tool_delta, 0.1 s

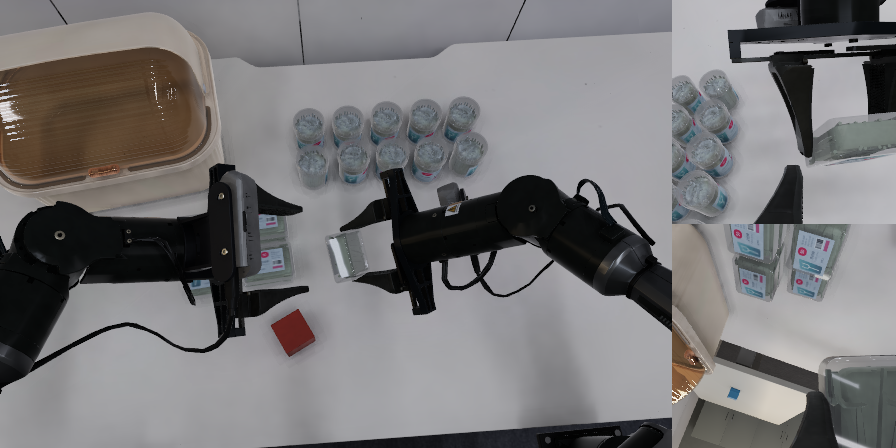R 28 618 191, -74 67 4, 23 31 -92, 55. L -48 530 166, 79 58 19, 9 20 -98, 77. Camera 845, 0 94 34, 100 0 0

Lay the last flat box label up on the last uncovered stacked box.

R489500494502493508494 L500500500500500500501
